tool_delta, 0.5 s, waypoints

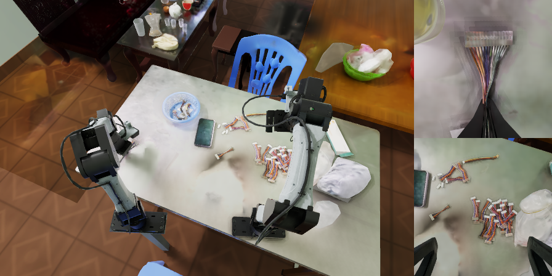R 262 645 448, 3 87 49, 100 -1 -6, 97. L -359 942 501, 7 99 10, 85 -1 -52, 4. Camera 956, 1 85 52, 100 -1 0

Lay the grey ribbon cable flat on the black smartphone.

R500500500500500500501 L508500443501501500496
